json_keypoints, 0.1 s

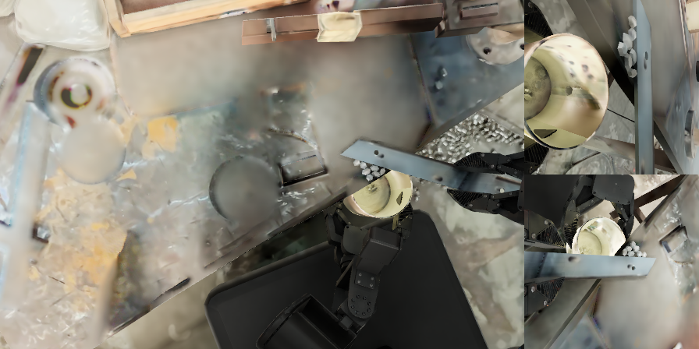R 183 -191 15, 35 49 -80, 82 -58 0, 36. L 219 -91 -101, 70 -53 -47, -61 -79 -1, 94. Camera 208 134 861, 9 -6 -99, -34 -94 2
{"right": {"points": [141.3, -249.9, 110.9, 160.5, -175.2, 14.9, 205.7, -207.3, 15.0]}, "left": {"points": [134.7, -27.4, -44.3, 184.7, -136.3, -101.5, 253.7, -46.0, -100.3]}}

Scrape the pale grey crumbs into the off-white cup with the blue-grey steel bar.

{"right": {"points": [125.9, -239.5, 112.9, 158.9, -174.4, 17.0, 175.2, -186.0, 16.9]}, "left": {"points": [129.9, -8.3, -44.7, 192.5, -100.9, -101.3, 236.2, -43.5, -101.0]}}
